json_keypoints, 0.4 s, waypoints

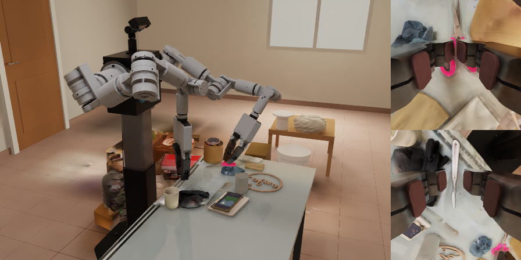R 342 -204 80, -1 0 -100, -61 79 1, 41. L 463 151 21, -41 -32 -85, -60 80 -1, 20. Camera 939 -1681 895, -32 88 -34, 94 34 0
{"right": {"points": [343.4, -203.8, 200.1, 360.9, -227.9, 79.9, 323.4, -179.4, 80.3]}, "left": {"points": [512.6, 189.2, 123.0, 451.6, 166.6, 20.3, 475.4, 134.9, 20.7]}}

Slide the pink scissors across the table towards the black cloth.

{"right": {"points": [343.3, -203.8, 199.9, 360.6, -227.7, 79.7, 323.5, -179.7, 80.1]}, "left": {"points": [512.5, 185.0, 122.6, 450.4, 163.7, 20.1, 474.1, 131.1, 20.5]}}
